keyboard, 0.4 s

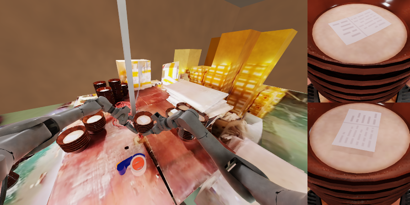R -37 556 497, -54 73 43, 62 0 78, 120. L -136 551 528, 69 72 4, 6 0 -100, 120. Base. Camera 643, 0 51 86, 100 0 0

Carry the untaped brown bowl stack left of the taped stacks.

R> x1 L> x1 B 1 2 -2.1
